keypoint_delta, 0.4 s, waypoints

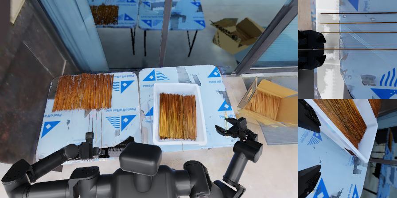R 511 1107 403, -43 59 69, 85 -1 53, 82. L -340 1249 206, 13 99 11, 98 -15 12, 2. Camera 1288, 1 88 47, 100 -1 0

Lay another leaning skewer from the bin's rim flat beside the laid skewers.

L480519496510499502480502498
